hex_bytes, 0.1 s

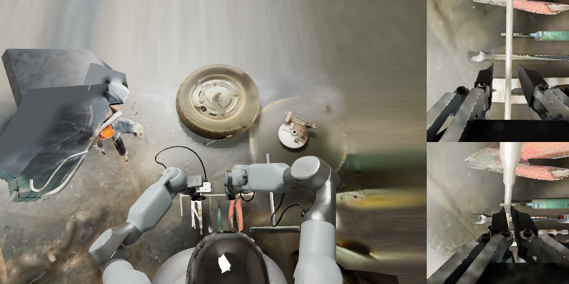R 65 1521 340, -15 99 -1, 2 0 -100, 8. L -36 1527 341, 38 92 1, 2 0 -100, 30. Camera 1612, 0 93 37, 100 0 0

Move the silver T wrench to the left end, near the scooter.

800800800800800800FFF800800800800800800B91
